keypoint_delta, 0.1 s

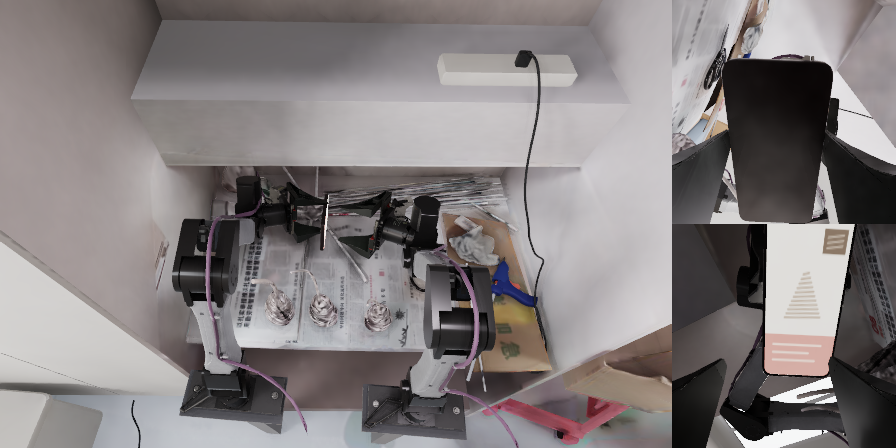R 33 793 492, -87 17 46, -4 91 -41, 87. L -29 843 544, 93 23 29, 6 -87 49, 76. Camera 977, 1 85 53, 100 -1 0

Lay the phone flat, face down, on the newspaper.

R543502481511497512507499517 L468492484486562500473495559
